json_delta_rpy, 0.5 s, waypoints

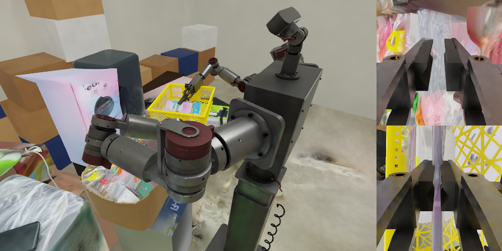R 517 -186 91, 9 86 -49, 21 -50 -84, 5. L 468 184 -2, 65 -5 -76, -75 -20 -63, 11. Camera -179 703 704, 48 -67 -56, -81 -58 0

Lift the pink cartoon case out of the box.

{"right": {"position": {"x": 2.5, "y": 6.8, "z": -20.0}, "rotation": {"roll": -0.3, "pitch": 0.2, "yaw": 0.0}, "grip": 0.00}, "left": {"position": {"x": -5.6, "y": 0.9, "z": 2.0}, "rotation": {"roll": -3.7, "pitch": 13.0, "yaw": 0.2}, "grip": 0.13}}
